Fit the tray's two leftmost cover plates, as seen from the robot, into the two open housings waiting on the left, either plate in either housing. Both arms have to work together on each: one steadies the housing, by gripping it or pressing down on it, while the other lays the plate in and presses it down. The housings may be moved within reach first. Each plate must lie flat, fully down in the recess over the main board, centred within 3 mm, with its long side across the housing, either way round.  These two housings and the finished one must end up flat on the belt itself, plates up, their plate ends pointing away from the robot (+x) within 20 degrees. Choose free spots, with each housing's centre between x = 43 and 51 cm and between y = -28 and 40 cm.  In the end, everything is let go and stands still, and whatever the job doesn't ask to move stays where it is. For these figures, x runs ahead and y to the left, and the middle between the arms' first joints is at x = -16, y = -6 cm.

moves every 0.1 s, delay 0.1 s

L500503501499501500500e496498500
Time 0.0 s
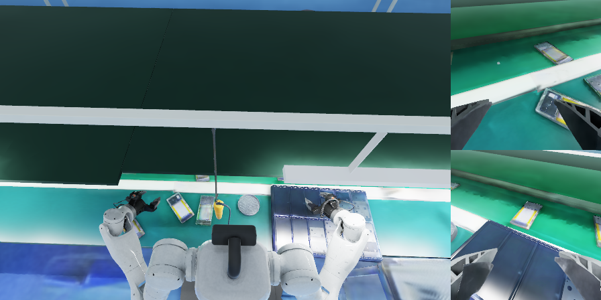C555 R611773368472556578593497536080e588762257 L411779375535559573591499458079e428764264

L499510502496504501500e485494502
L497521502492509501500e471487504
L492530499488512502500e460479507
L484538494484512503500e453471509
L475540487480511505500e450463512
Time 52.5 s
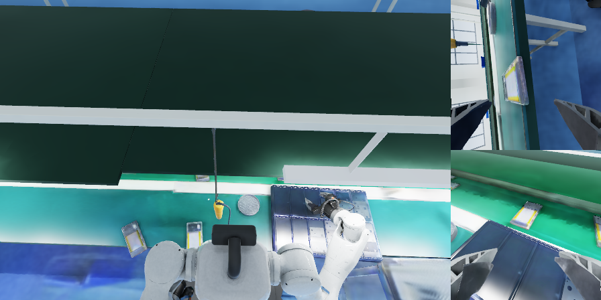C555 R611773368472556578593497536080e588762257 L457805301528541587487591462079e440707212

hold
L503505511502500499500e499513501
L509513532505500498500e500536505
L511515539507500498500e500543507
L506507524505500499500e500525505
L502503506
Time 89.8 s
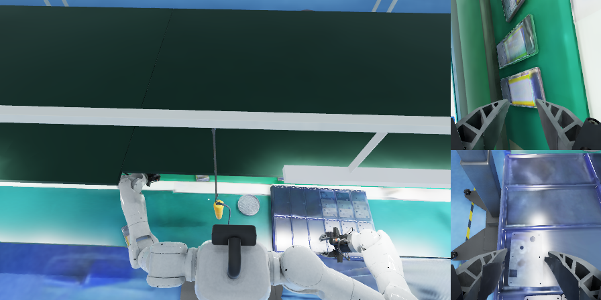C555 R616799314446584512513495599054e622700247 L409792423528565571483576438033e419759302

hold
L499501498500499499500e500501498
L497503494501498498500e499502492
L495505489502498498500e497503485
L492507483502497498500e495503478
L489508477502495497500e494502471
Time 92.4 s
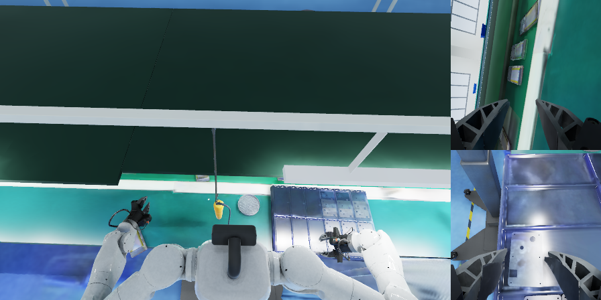C555 R616799314446584512513495599054e622700247 L406780369518545587513587452033e399715241

L503499499e499496500
hold
hold
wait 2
L497498498501500500500e502501497
L487497493503498502500e508504491
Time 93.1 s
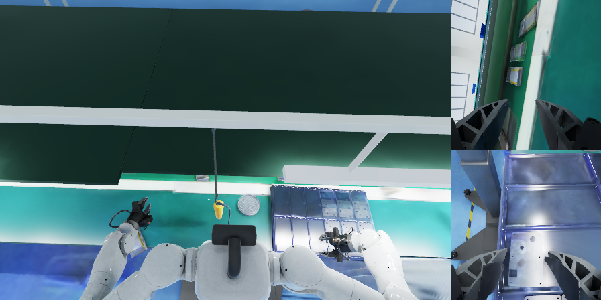C555 R616799314446584512513495599054e622700247 L406780368519545587513587452033e401714239

L474495485506496505500e517507482
L463495476507494508500e526511475
L458497465507492510500e536515470
L458501455507491510500e544517468
L463508445505491509500e551519470
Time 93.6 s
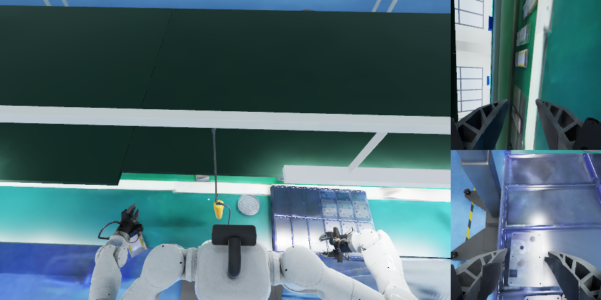C555 R616799314446584512513495599054e622700247 L391778357506537593505593463033e411718230

L471516437503491508500e558520474
L482523432501491507500e562520479
L495531431499491504500e564519485
L508536434497492500500e563517492
L518538441496493497500e559515497
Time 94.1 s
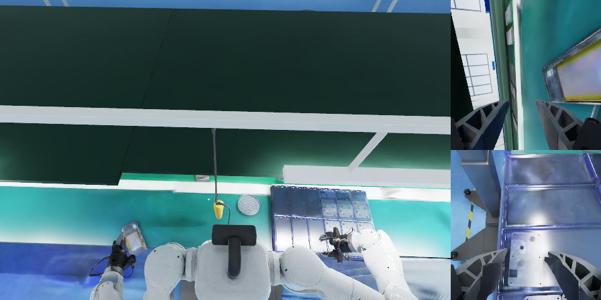C555 R616799314446584512513495599054e622700247 L383791321489535593498593465033e442727217

L524535449497493496500e553512502
L526531460497494495500e545509504
L523524471498496495500e533506505
L514514484499498497500e519504504
L506506493e508502502
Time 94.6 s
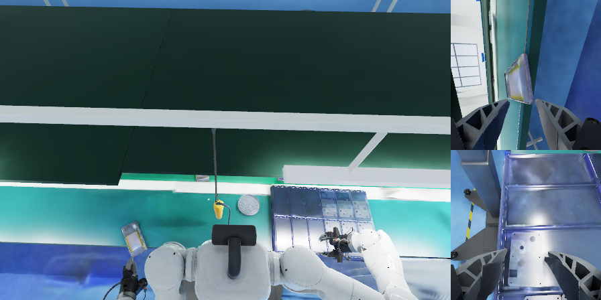C555 R616799314446584512513495599054e622700247 L393804303484540590506591460033e461731217

L501501499
hold
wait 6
L498506511502500500500e494508503
L492514533506500501500e482522510
L492515541507500502500e478525512
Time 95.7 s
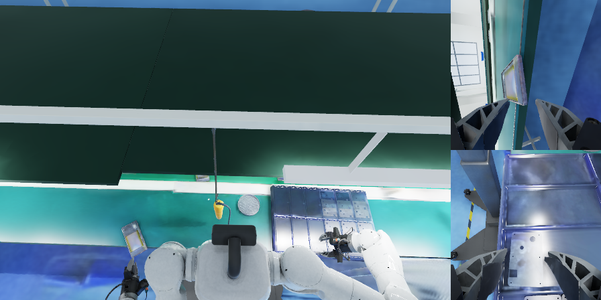C555 R616799314446584512513495599054e622700247 L392807307483538591506593463033e461734218

L498508525504500501500e488514507
L501503507
hold
hold
hold
L500501500500500500468
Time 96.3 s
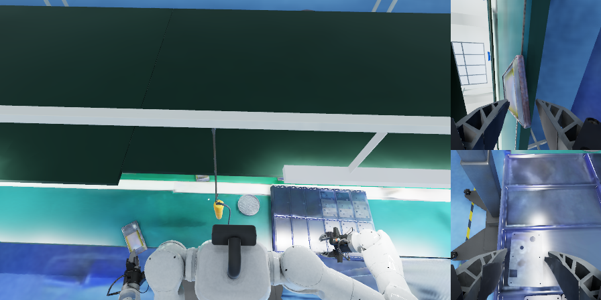C555 R616799314446584512513495599054e622700247 L391809314483534592506594466033e457739221

L500501500500500499468
L500500500500500500480
L501501500500501500484
L501501500500501500484
L501501500500500500484
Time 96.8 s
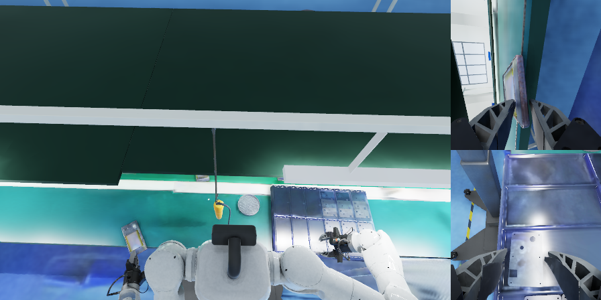C555 R616799314446584512513495599054e622700247 L391809314483534593506594466017e457739221

hold
hold
hold
hold
L500485501503500500490e502495497
L499450504509500501490e507483491
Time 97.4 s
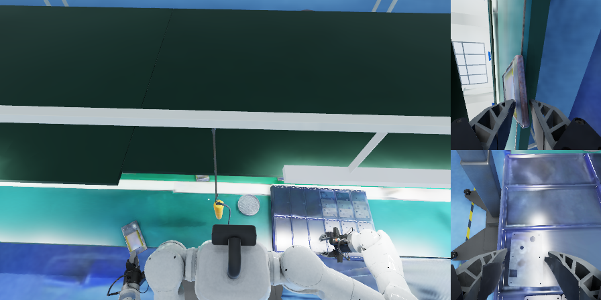C555 R616799314446584512513495599054e622700247 L391808314483533593506594467016e458737220

L498421506514500503485e511474486
L499430504511500504490e510476489
L500464501505500503493e505487494
L499489500502500501493
L497495500501500501493
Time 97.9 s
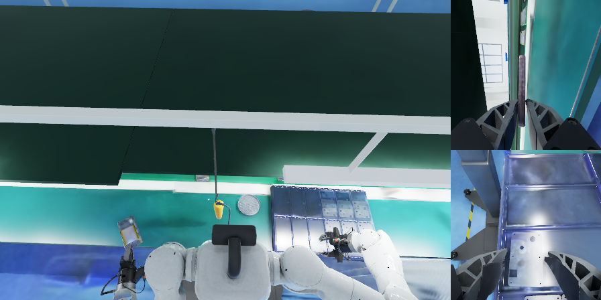C555 R616799314446584512513495599054e622700247 L392785316483520596504598480008e461730217

L497496500
L498496500
L498495500
L498496500
L498498500
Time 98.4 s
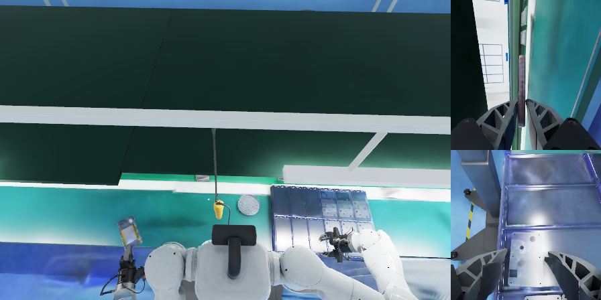C555 R616799314446584512513495599054e622700247 L392785316483520597503598480008e460730217

hold
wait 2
L503501507501501499493e497503501
L514504528503506496493e487510504
L532508555506513493493e474520509
L551508578508519491493e461528515
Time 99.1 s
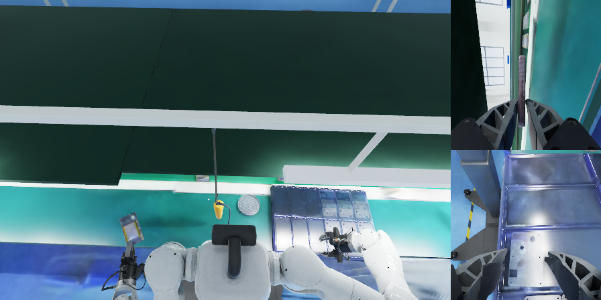C555 R616799314446584512513495599054e622700247 L395785323489517598505598483008e456733218

L569505590508524490493e452532523
L586499593507529491493e445533532
L598494586505532493493e441530541
L605492571503534496493e440524548
L603494551500534500493e441516553
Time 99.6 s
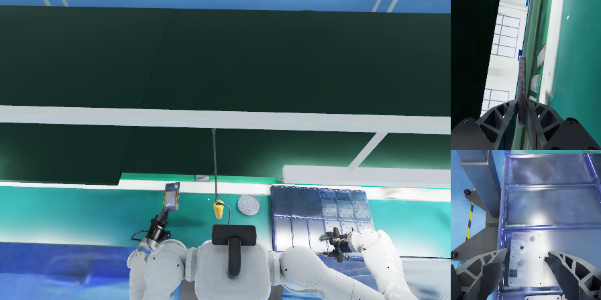C555 R616799314446584512513495599054e622700247 L440785366542506591512598488008e429747236

L594499532498533504493e445507554
L579505515497530508493e451499552
L560511503496525510493e459492547
L542514496495519510493e467488538
L527514494496514509493e477489528
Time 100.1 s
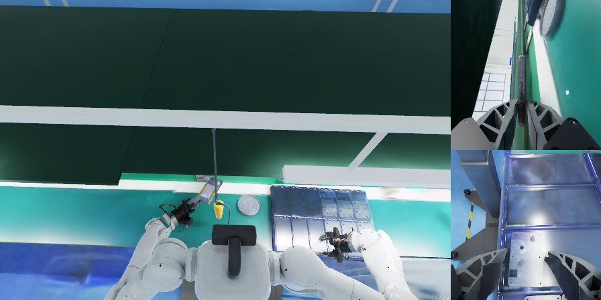C555 R616799314446584512513495599054e622700247 L474787373575517564494598481008e408748258

L515509495498509506493e487493517
L506504497499504503493e495497507
L502502499
hold
hold
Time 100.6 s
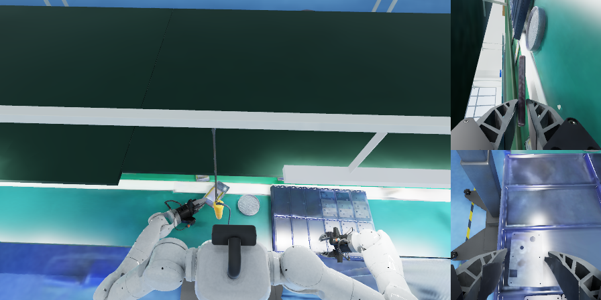C555 R616799314446584512513495599054e622700247 L479791372580525555485597479008e402746265

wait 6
L500505499e502502499
L499514498e504505500
L498517498e505506501
L499511499e503503500
L499504500
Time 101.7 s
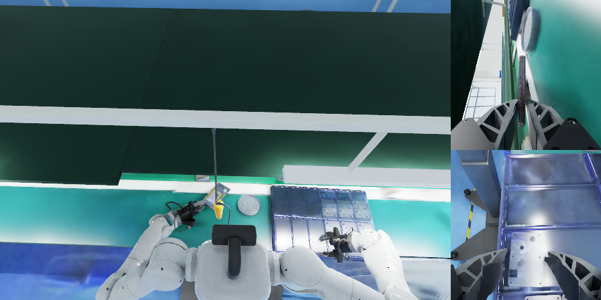C555 R616799314446584512513495599054e622700248 L479795371580524555485597479008e404747266

L499502500
L499502500
L499502500
L499502500
L499502500
L499502500
L499502500
L499502500
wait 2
R500502500
R500504501
R500505501
R500505502
R500504502
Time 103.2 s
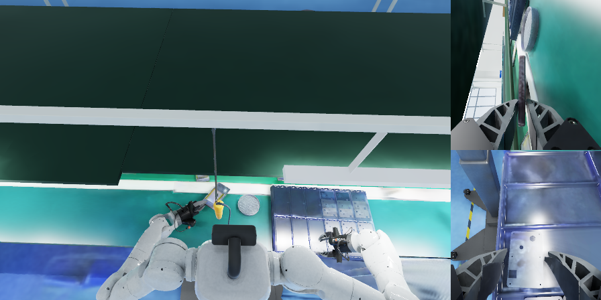C555 R616800315446584512513495599054e622701248 L479795371580524555485597479008e404747266

R500504501
R500505500
R500505500
R500505501
R500503501
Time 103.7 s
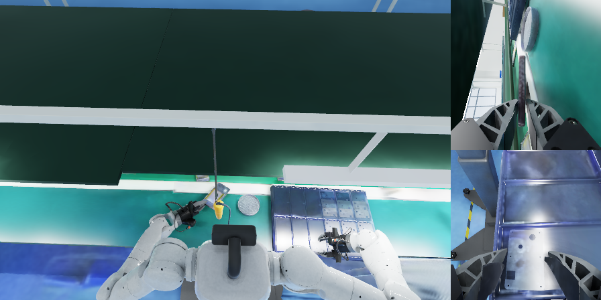C555 R615802315446583512513495599054e623701250 L479795371580524555485597479008e404747266

R500502500
hold
hold
hold
R500501499500500500460
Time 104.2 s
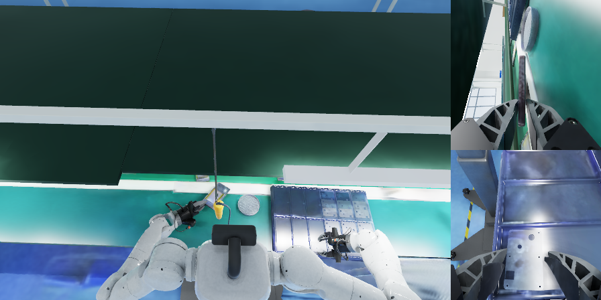C555 R616803315446583512513494599054e623701250 L479795371580524555485597479008e404747266

R500501499500500500460
R501499499500500500460
R501499499500500500460
R500499499500500500460
hold
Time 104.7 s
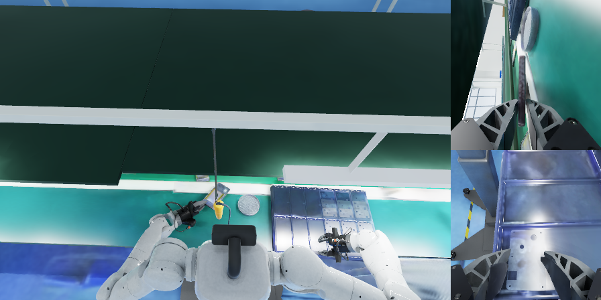C555 R615802315446583512513494599044e623701249 L479795371580524555485597479008e404747266

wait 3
R499488502e498499495
R497467504e494496485
R497461505e493496483
R499477504e496498490
R500494502
hold
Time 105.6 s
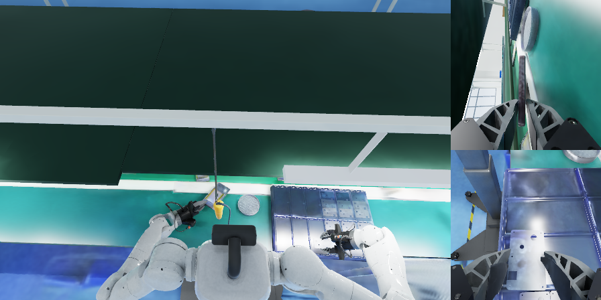C555 R615791316446584512513494599044e621700245 L479795371580524555485597479008e404747266

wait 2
R498499505e501500502
R494497518502502502490e504500509
R488495536503504503490e508500518
R481494551504506504490e510500528
R473492565505507505490e512501537
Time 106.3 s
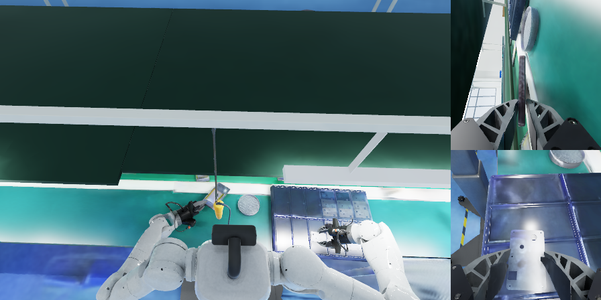C555 R611790326444581517518492598044e623700250 L479795371580524555485597479008e404747266

R465491574505509506490e512502545
R456491581504510507490e510504552
R447493581502510508490e506507559
R438495580500510508490e501509564
R430499574498510507490e495511566
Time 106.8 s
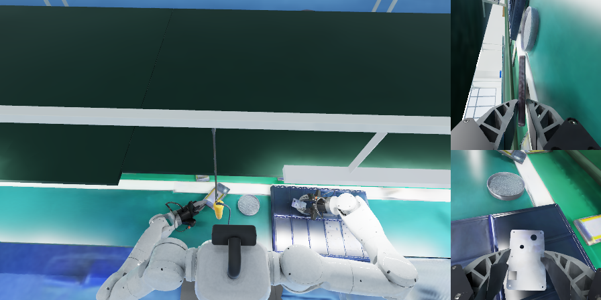C555 R592785367440572534539489591044e627702274 L479795371580524555485597479008e404747266

R422502565496510507490e489513566
R416505554493509506490e482514566
R412508542491507505490e476516564
R410512527490505503490e470517559
R411514513488504501490e466518553
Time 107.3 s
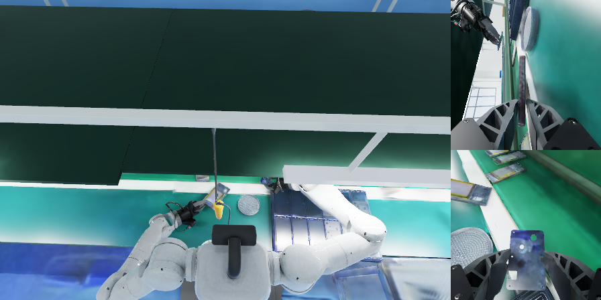C555 R554788397440570538557504582044e621709306 L479795371580524555485597479008e404747266

R414514500487502500490e463517547
R420513490488499499490e463516540
R429512482489498498490e464515533
R439509479490497497490e467513526
R451507479492497497490e472511520
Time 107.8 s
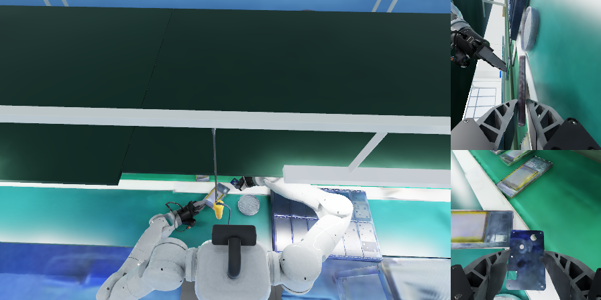C555 R516794395442578523559520578044e605716327 L479795371580524555485597479008e404747266

R464504484495498498490e479508514
R479502489497498499490e487504508
R491500496e495502503
R498500500
hold
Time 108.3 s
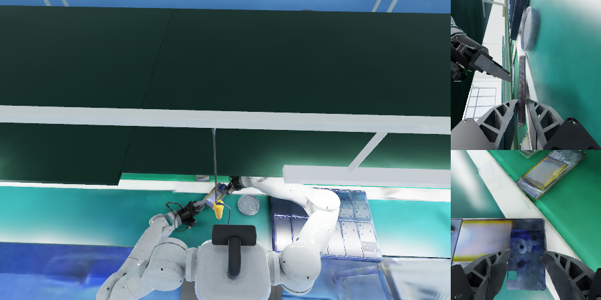C555 R503796390444581516557525578044e597719334 L479795371580524555485597479008e404747266

hold
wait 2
R494505504500499500490e493503504
R484513510500497501490e480507510
R481515510499496501490e477508511
R491511504e487505506
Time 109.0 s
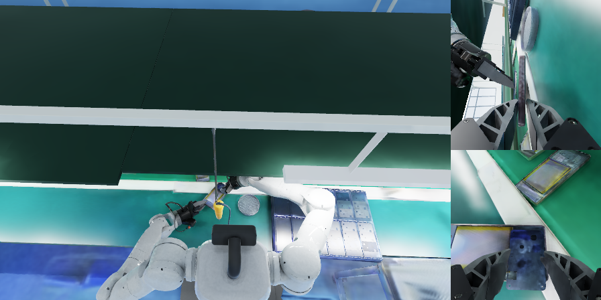C555 R499798393442580514555525580044e594721335 L479795371580524555485597479008e404747266

R498504501
R501502499
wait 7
R500500501
R500501501501500499490
hold
